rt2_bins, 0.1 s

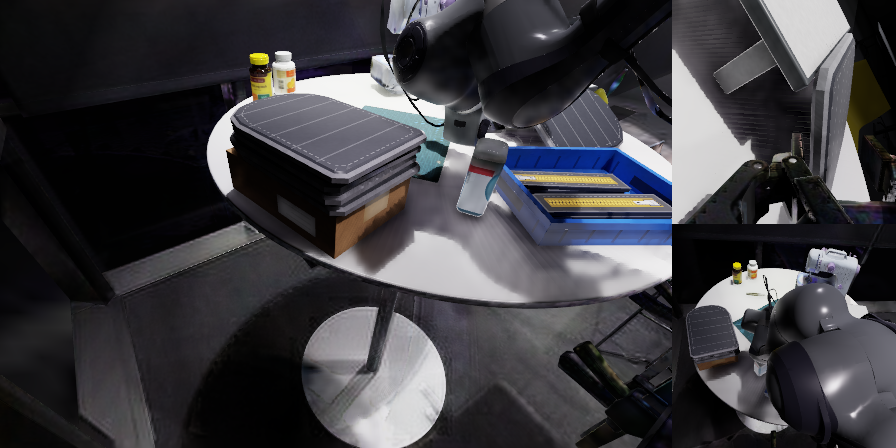R 587 -126 68, -8 -93 -35, -56 -25 79, 46. Camera 289 508 273, 64 -44 -63, -54 -84 4

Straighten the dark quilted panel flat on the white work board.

0 128 128 128 127 128 128 122
